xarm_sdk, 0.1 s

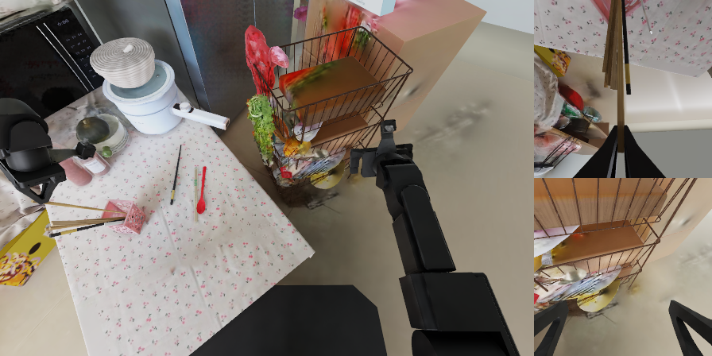R 606 -261 209, 83 -7 -56, 1 -99 14, 99. L 429 487 296, -39 30 -87, -62 -79 0, 6. Base. Camera 218 27 733, 50 0 -86, 0 -100 0
right.set_servo_cartesian([606.2, -260.9, 209.4, 165.9, -55.0, 12.1])
right.set_gripper_position(841)
left.set_servo_cartesian([429.0, 486.6, 296.0, 179.7, 29.3, -38.3])
left.set_gripper_position(49)
base.move(0.0, 0.0, 0.0)

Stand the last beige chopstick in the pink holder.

left.set_servo_cartesian([438.3, 481.8, 281.1, 180.0, 31.9, -38.0])
left.set_gripper_position(0)
